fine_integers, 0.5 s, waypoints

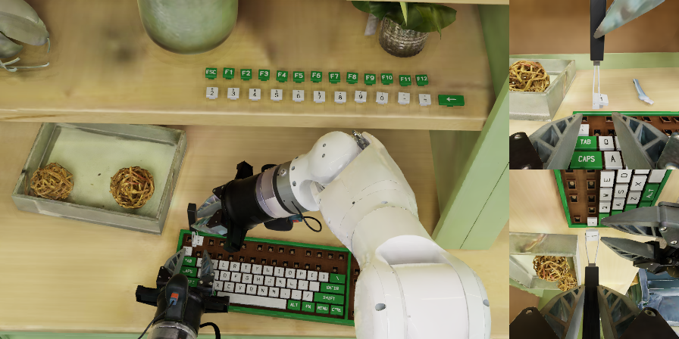R 571 59 147, 10 72 -68, -99 13 0, 15. L 546 66 56, 96 -13 -25, -13 -99 1, 31. Camera 9 -17 1196, 53 -1 -85, 0 -100 2
57137,5911,14747,-16031,18311,6947,1464,54565,6592,5556,24130,-1531,18633,3140

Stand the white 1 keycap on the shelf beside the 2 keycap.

57095,5841,14671,-16017,18326,6967,0,56078,6521,6784,23405,-1339,19633,3180
